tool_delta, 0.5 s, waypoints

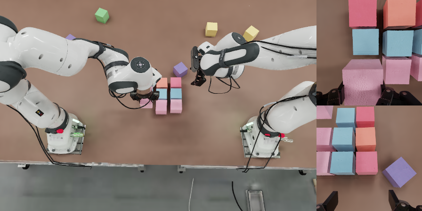R 173 1026 553, -40 92 0, 1 0 100, 85. L -69 1035 416, 0 100 -1, 100 0 -1, 54. Camera 1156, -1 94 35, 100 1 0

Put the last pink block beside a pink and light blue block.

R502457519500500500498 L499501531500501501486
